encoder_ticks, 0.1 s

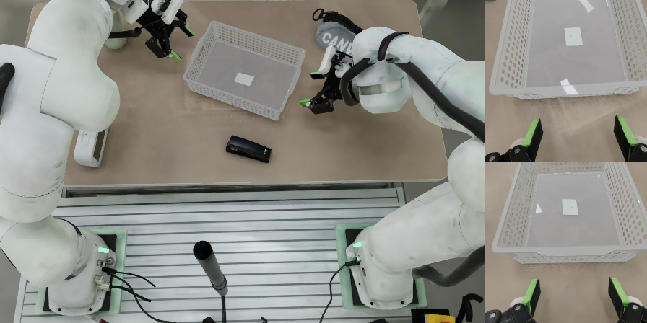R joints 28 -14 -14 -158 88 147 -128, 414 -213 57, 30 70 -65, 92 -39 0, 82. L joints -47 31 41 -102 -62 100 134, 553 120 57, -27 -63 -73, -92 39 0, 82. Camera -182 -28 1085, 35 -1 -94, -2 -100 0
2367,1890,1892,247,3051,3717,586,82,1515,2402,2513,888,1342,3183,3572,82

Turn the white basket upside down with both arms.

2392,1963,1907,290,3131,3724,537,82,1500,2409,2491,872,1324,3222,3572,82
